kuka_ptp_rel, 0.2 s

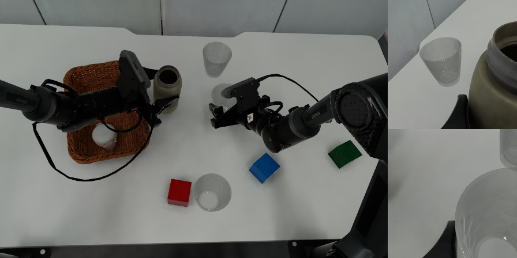R joints 20 118 -38 -2 -43 -5, 399 -143 63, 74 38 -56, 45 -89 0, 80. L joints -22 117 -48 45 -54 -8, 381 16 153, 51 -81 -30, -86 -48 -18, 66. Camera -18 3 701, 46 -8 -88, -3 -100 7

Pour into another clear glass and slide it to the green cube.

R: PTP_REL {A1 2.53, A2 -0.22, A3 1.18, A4 -0.17, A5 -0.89, A6 -0.08}
R: GRIP(39.4)
L: GRIP(24.8)
